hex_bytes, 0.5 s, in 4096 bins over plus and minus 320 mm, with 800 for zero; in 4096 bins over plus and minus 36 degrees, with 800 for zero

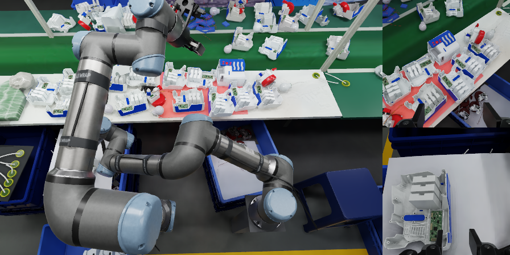R -563 1060 467, -56 83 -1, -2 -1 100, 35. L 1 541 631, 35 82 45, 79 0 -61, 72. Camera 1082, 0 87 49, 100 0 0

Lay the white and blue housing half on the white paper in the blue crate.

done
